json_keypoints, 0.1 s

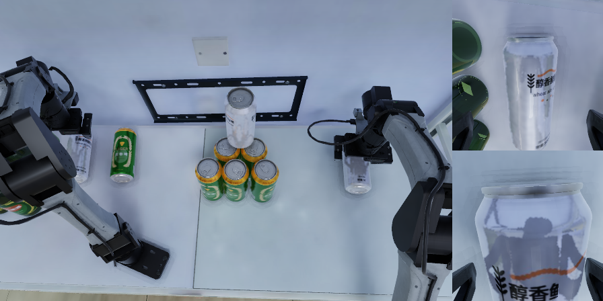R 459 -171 37, 6 1 -100, 25 -97 1, 98. L 210 598 112, -5 19 -98, 47 -86 -18, 98. Camera -1 3 787, 42 21 -88, 37 -93 -5
{"right": {"points": [451.6, -172.6, 156.9, 444.6, -114.3, 36.8, 474.1, -228.5, 37.5]}, "left": {"points": [215.4, 575.3, 229.4, 237.8, 546.7, 100.7, 182.1, 648.3, 122.5]}}

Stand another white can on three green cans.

{"right": {"points": [453.1, -175.3, 148.7, 448.0, -118.3, 28.8, 476.6, -228.8, 29.3]}, "left": {"points": [212.9, 574.3, 225.6, 231.0, 541.9, 97.1, 175.9, 644.4, 117.9]}}
